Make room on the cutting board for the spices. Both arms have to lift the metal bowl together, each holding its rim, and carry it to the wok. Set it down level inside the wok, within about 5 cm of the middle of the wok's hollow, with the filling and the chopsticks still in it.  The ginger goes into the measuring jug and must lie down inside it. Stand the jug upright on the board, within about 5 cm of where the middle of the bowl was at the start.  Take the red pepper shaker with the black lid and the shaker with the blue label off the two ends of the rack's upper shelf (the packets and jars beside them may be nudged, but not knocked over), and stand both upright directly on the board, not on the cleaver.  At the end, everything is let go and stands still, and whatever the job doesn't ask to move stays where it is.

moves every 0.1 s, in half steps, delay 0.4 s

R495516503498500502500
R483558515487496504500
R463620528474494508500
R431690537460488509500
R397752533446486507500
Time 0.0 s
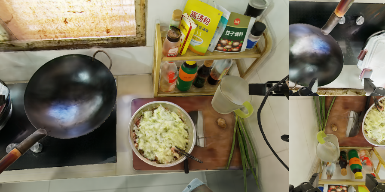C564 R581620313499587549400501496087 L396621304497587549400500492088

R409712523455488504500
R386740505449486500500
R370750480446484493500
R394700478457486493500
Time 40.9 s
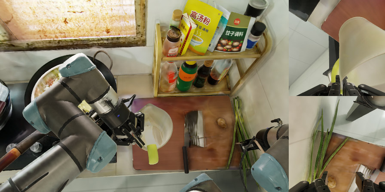C564 R590681289496599517404501472056 L498659282549577458572492569006

R515526543504496499500
R521544570507492497500
R522564595509490495500
R517580614511488496500
R507594625513486494500
R495604627515484496500
R482606621515484496500
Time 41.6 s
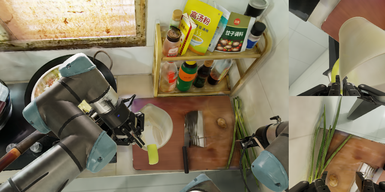C564 R592684293496598518404501471056 L498659282549577458571492569006

R472602607515486496500
R469588588512488498500
R471568564511490498500
R479544541506494499500
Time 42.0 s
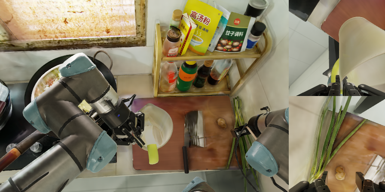C564 R593694307497597523406505466056 L498659282549577459571492569006

R486526524
R492514511
R495506505
R498504502
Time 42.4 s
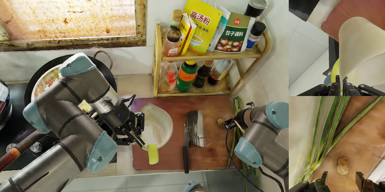C564 R590705318497596528408508461056 L498659282549577459571492569006

hold
hold
hold
hold
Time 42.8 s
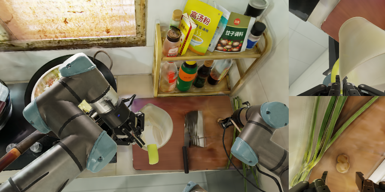C564 R589707320497596529409509460056 L498659282549577459571492569006

hold
R498508502489498494500 L500502500499504508494
R497518504477496490500 L498502500499508518494
R497526506468496484500 L498502500498510526494
R497532508461494481500 L498500500499514530494
R497536508463496481500 L498500500498514534494
R499538508465496482500 L498500500500516535494
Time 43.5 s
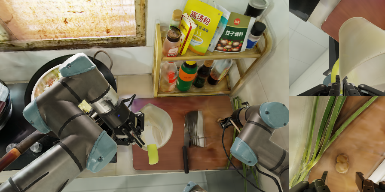C564 R589708320497596527409508460056 L497659282548577458572493569006

R499538506474496485500 L498500500500516536494
R501538506483498491500 L498500500500516536494
R501538504491498494500 L498500500498516536494
R501536504 L498498500498516536494
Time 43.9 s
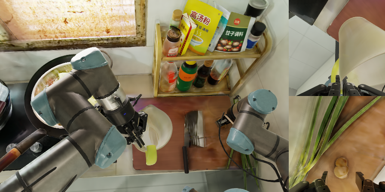C564 R588712321503599513410508457056 L497659282537582456575502566006

R502532502 L498498500498516536494
R502530502 L498498500498516536494
R500522500498500500460 L498498500499512528494
R500514500500500500460 L500500500501508520494
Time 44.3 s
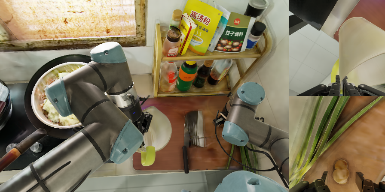C564 R588717321507600505411508455056 L497659282521586453578514560006

R500508500500500500460 L500500500500506512494
R502504500 L500500500501502506494
R502502500500500500460
R502502500500500500466
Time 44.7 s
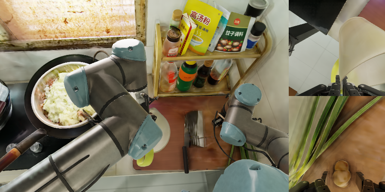C564 R588720322508600504411509455056 L496659282506587452579525555006

R500500498500500500466
R500500498500500500466
hold
hold
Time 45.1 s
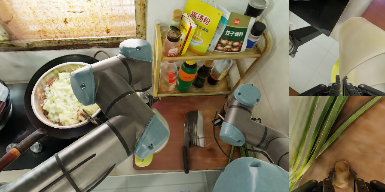C564 R588721322508600504411509455034 L496659282502588452579528554006

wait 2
R500490498 L500500500499504508494
R500480498 L500500500499508518494
R498470498 L498500500498512526494
R498462502 L498500500499516532494
R495456503 L496500499498516536494
R491456503 L496498499498516536494
R491464503 L496498499499514528494
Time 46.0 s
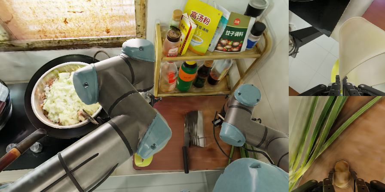C564 R588720321507600504411508455034 L496659282498588452579531553006

R492466501 L496498501499512528494
R490470500 L496498501500512526494
R490472500 L498500502500510524494
R490472500 L498500500500510524494
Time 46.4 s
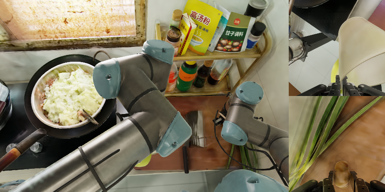C564 R587716321507600504411508455034 L496659282483586452577542548006

R489474502 L498500500500510522494
R489474502 L498500500498510522494
R491476503 L498500500499510520494
R492478501 L498498500499508518494
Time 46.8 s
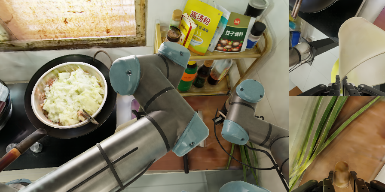C564 R586713321507600504411508455034 L496659282472583453574550544006

R494480501 L498498500499508516494
R494482501 L498498500500506514494
R494482501 L498500500500506514494
R494484501 L498500500500506512494
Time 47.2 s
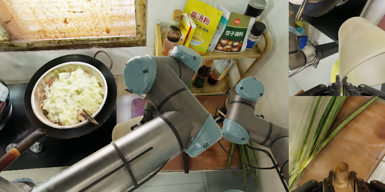C564 R584710321507600504411508455034 L496659282462580454571557541006

R496484501 L498500502500506512494
R496486501 L498500502500504510494
R496488501 L498500502500504510494
R498488502 L500500500501504508494
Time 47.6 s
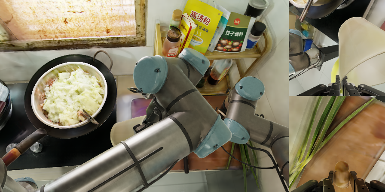C564 R583709321507600504411508455034 L495659282456578455569561539006

R497488504 L500500500499504508494
R497488504 L500500500499504508494
R497488504 L498500500499502508494
R496488501 L498498500499502508494
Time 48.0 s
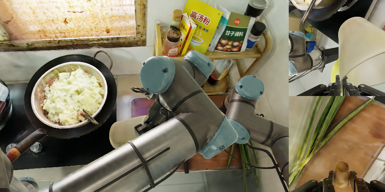C564 R583707321507600504411508455034 L495659282452576456567564538006

R496488501 L498498500501502508494
R496488501 L498498500501504508494
R498488502 L500500500501504508494
R498488502 L500500500501504508494
